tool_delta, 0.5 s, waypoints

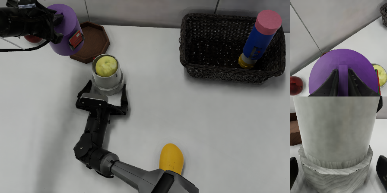R -111 928 451, 16 15 97, 99 -4 -16, 99. L -201 648 489, 42 68 61, 78 8 -63, 10. Camera 951, 0 91 41, 100 0 0

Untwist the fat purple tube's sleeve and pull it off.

R504493480502504491501 L443480532493493498490
